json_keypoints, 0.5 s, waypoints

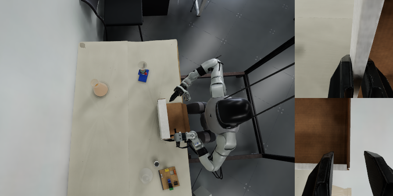R 241 -144 132, 75 66 -3, 4 1 100, 34. L 301 96 67, 97 -2 -24, -2 -100 -1, 9. Camera 417 89 1143, -2 -25 -97, -100 10 0
{"right": {"points": [150.4, -223.5, 136.3, 239.6, -144.7, 105.6, 241.6, -144.3, 159.1]}, "left": {"points": [184.5, 97.8, 95.4, 300.7, 81.4, 66.8, 301.3, 110.3, 66.9]}}

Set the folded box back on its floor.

{"right": {"points": [179.3, -199.7, 135.3, 268.9, -121.4, 104.0, 270.9, -121.0, 158.9]}, "left": {"points": [184.5, 97.8, 95.4, 300.9, 85.9, 66.9, 301.2, 105.9, 67.0]}}
